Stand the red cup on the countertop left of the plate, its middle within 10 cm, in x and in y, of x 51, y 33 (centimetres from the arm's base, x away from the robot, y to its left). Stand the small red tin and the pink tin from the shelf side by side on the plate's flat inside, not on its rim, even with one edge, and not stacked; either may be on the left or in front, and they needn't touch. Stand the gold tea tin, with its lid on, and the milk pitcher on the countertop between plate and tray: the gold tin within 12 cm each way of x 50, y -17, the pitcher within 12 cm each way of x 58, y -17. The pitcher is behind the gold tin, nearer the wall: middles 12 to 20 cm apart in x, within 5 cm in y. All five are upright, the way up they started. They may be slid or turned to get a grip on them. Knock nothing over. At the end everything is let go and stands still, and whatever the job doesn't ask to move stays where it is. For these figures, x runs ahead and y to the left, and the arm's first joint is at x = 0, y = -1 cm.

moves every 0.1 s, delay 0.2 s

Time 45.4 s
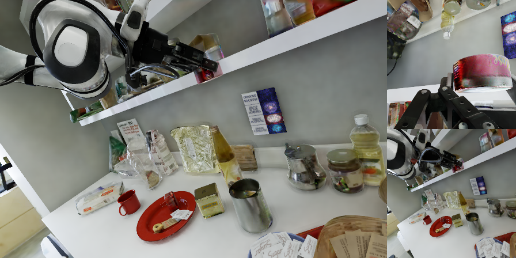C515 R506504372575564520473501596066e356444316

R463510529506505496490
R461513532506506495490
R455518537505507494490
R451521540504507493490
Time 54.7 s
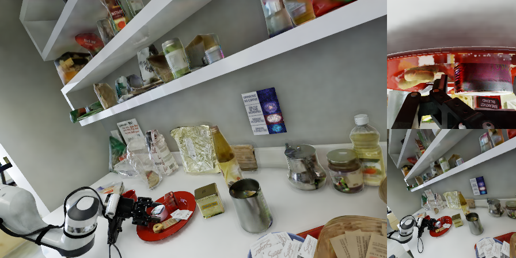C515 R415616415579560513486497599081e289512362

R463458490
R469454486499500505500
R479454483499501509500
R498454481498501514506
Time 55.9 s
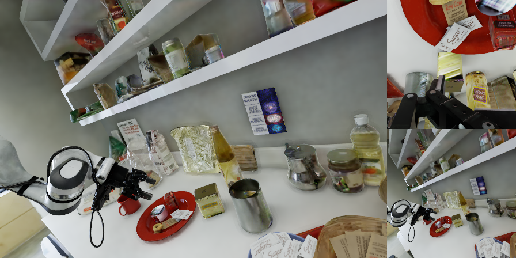C515 R425585406564577509494494600086e312468353

R526497502502496516500
R525499502502496514500
R526500501501496512500
R528501499501496512500
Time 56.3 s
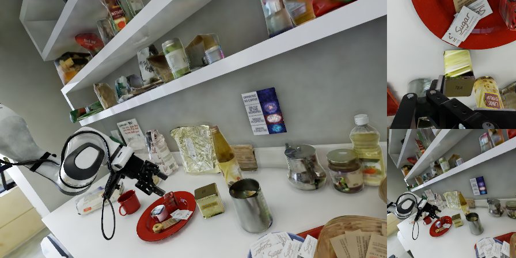C515 R437584403551586510497491600086e335458347

R530502498501496511500
R532503497501497512500
R534504496501497512500
R529505498501497511500
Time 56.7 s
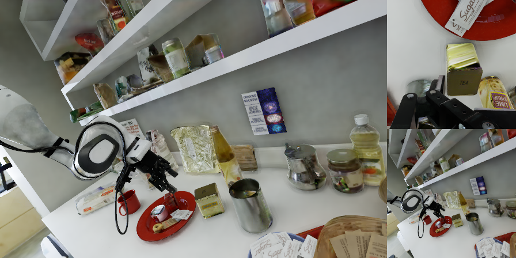C515 R449584400540591511498489599086e353456340

R524506499500497510500
R512507503500497507500
R502510507500497505500
R496512509500497503500
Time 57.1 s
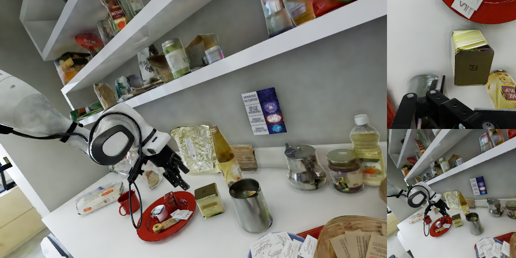C515 R460583397531594512500488599086e363456335

R493514508499497502500
R494514506499498502500
R495513505
R497511504
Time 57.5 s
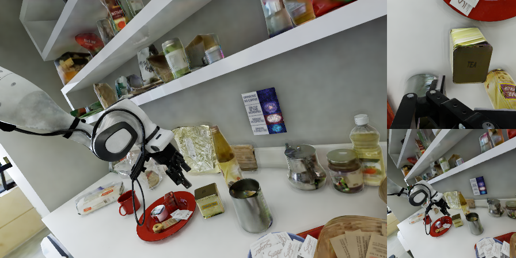C515 R460583398528595513499487599086e365457335

R499507503
R500503501
hold
R500498499
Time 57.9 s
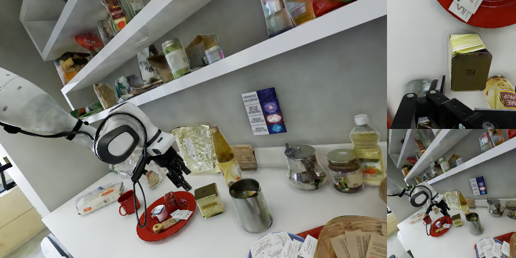C515 R459586399527596512498488599086e365458336

R500498499
R499498499
R499498499
R498498499
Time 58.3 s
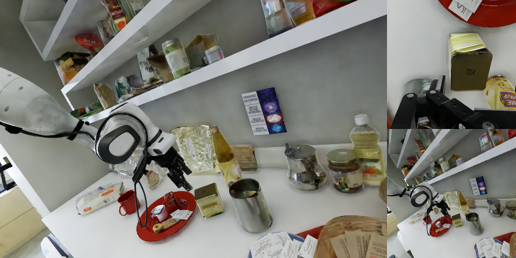C515 R460586399527596512498488599086e365458336

R498498500
R498498500
R498498499
R498498499
R498498499
R498499499
R498499499
R498500499
R498500498
R498501498
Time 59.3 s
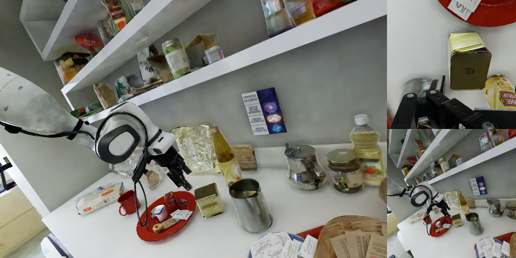C515 R460586399527595512498488599086e365458336

R503514498
R508527498
R515539501
R523548505
R526547508
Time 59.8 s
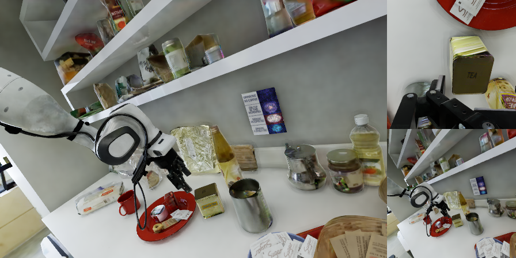C515 R459588398525596512498488599086e367459336

R526544512500500497500
R523538512500500497500
R519533512501500497500
R516528510501500497500
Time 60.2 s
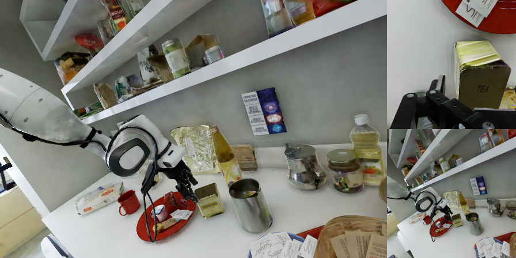C515 R462599397524596511499489599086e372465340

R514526509501500497500
R512519507501500497500
R512514507501500497500
R511510507501499497500
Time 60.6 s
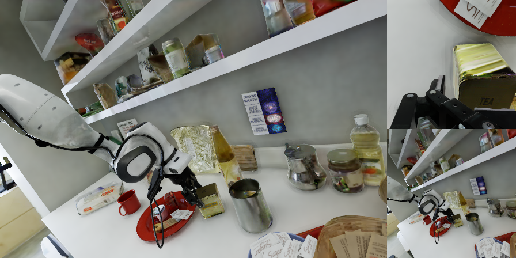C515 R463605398525596511499489599086e375470343

R511508506501499497500
R510508506
R510508505
R508508505
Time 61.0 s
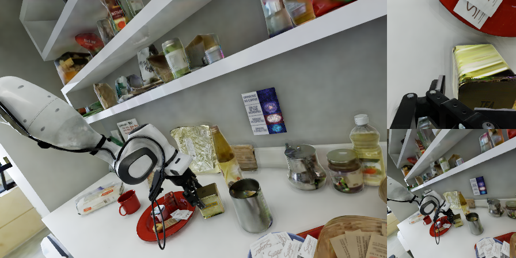C515 R463606399525596511499489599086e375471343

R506507503
R504504502500500499460
R502501501500500500460
R500498501500500500460
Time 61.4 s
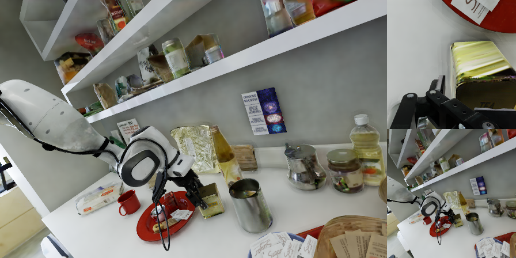C515 R466608400527595512498488599085e376473344

R499497500500500500460
R498498499500500500460
R498498499500500501460
R498498499500500501460
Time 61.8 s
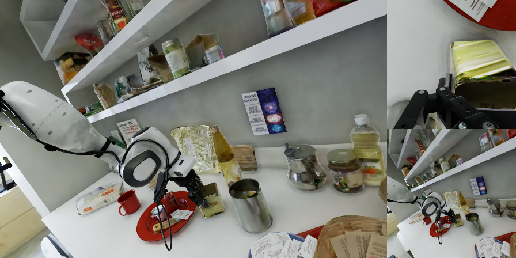C515 R466609401528595512498488599070e377474345

R498498499
R498498499
R498498499
R498498499
R498498499
R498498499
R498498499
R498498499
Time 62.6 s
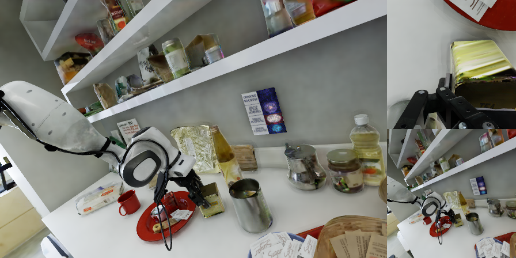C515 R466609400527595512498488599070e377474345

R498499499
R499499499
hold
hold
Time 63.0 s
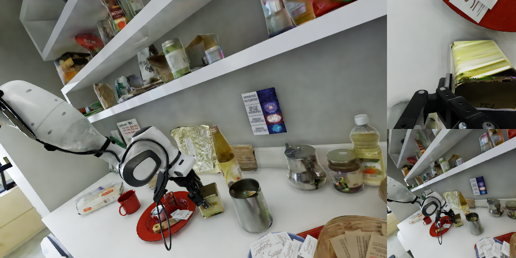C515 R466609400527596512498488599070e377474344

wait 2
R499487499
R499474499
R498466495
R497462490
R492471475
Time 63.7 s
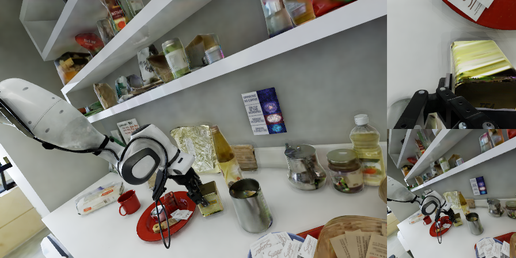C515 R466606401526596513498487599070e376472343

R488481462
R481492443
R478497430
R477499422
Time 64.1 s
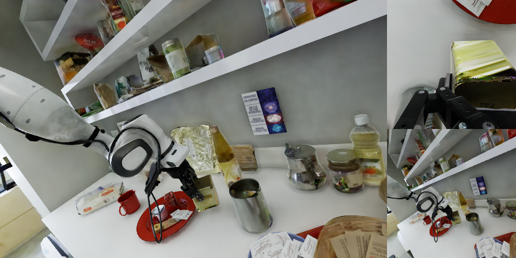C515 R464597395525596513499487599070e373464338

R475498420
R476496430
R478495440
R484499457502500497490
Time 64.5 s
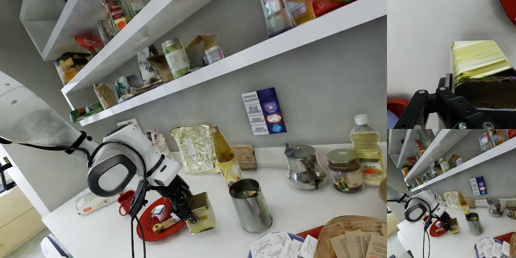C515 R458599373525596511499489599070e372457329

R489504470502500497490
R495512484501500497490
R500518494
R504520500
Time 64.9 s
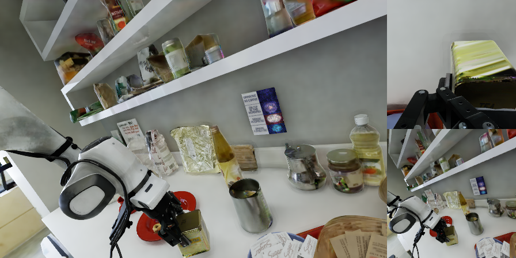C515 R452600358525596512498489599070e372453321

R508522503501501497490
R510521503501501497490
R511519502501501497490
R512517502
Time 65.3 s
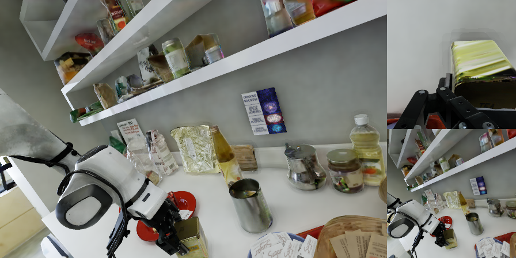C515 R449604357525596512498488599070e374454320

R513515503
R513512504
R514509504
R514507505
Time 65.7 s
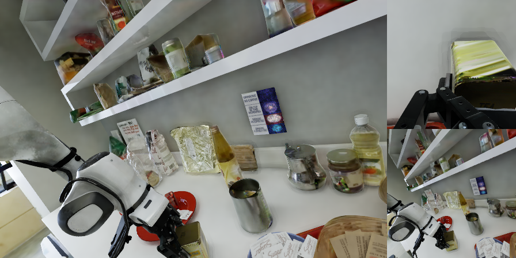C515 R449607356525596512498488599070e376456321

R514506504
R514506504
R513506504
R511506503
